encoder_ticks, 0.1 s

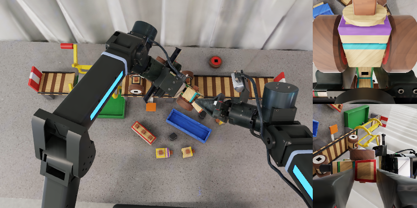R joints 0 86 45 -4 -51 33, 350 -112 273, 44 77 -46, -7 54 84, 31. L joints -23 139 121 -60 47 112, 420 -65 225, -16 -73 -66, 69 -56 45, 31. Camera 150 3 845, 33 1 -94, -1 -100 -1
2050,3026,2560,2005,1473,2423,31,1784,3626,3424,1364,2579,3319,31

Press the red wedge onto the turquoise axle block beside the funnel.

2058,3041,2564,2007,1486,2420,0,1784,3627,3425,1364,2579,3319,0
